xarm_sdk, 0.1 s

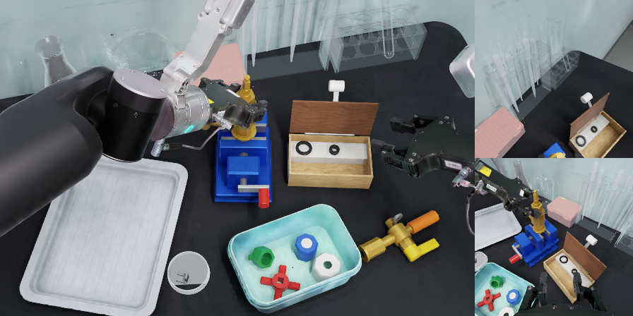R 493 -201 214, 66 56 -50, 65 -76 0, 36. L 608 -30 179, 51 -58 -64, -74 -67 1, 40. Camera 98 59 852, 52 -8 -85, -15 -99 0
right.set_servo_cartesian([493.0, -200.6, 214.3, 179.5, -60.1, 40.7])
right.set_gripper_position(438)
left.set_servo_cartesian([608.4, -29.9, 178.5, 179.3, -50.3, -47.5])
left.set_gripper_position(492)

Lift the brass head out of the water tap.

right.set_servo_cartesian([493.0, -200.6, 214.3, 179.6, -60.1, 40.7])
right.set_gripper_position(435)
left.set_servo_cartesian([611.8, -27.6, 179.8, 180.0, -50.5, -48.4])
left.set_gripper_position(124)
